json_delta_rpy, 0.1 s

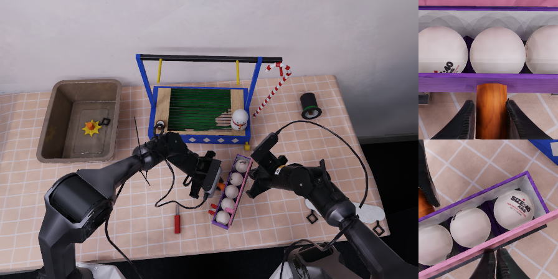R 234 -184 128, 36 33 -87, 65 -76 -2, 0. L 229 -87 66, -28 -58 -76, -90 43 0, 20. Camera 4 -29 856, 43 -5 -90, -8 -100 2

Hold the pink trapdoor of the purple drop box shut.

{"right": {"position": {"x": 1.4, "y": 2.4, "z": -2.2}}, "left": {"grip": 0.11}}
